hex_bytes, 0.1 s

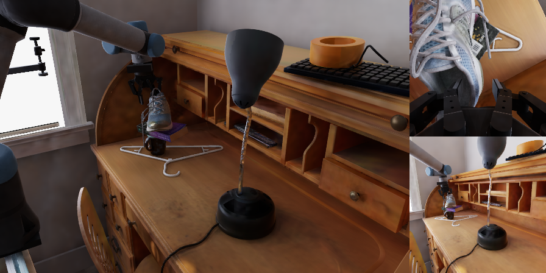R -228 427 1317, 8 100 0, -100 8 1, 44. Camera 622, 0 41 91, 100 0 0

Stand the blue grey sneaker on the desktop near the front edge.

80080080080080080086B
